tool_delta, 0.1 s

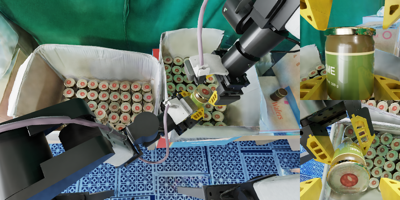R 163 362 222, -27 96 -8, -19 3 98, 64. L 143 428 211, 83 -4 56, 56 6 -83, 48. Camera 888, 3 89 46, 100 -3 0

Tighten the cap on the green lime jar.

R498500500500499499501 L500500500500500500455
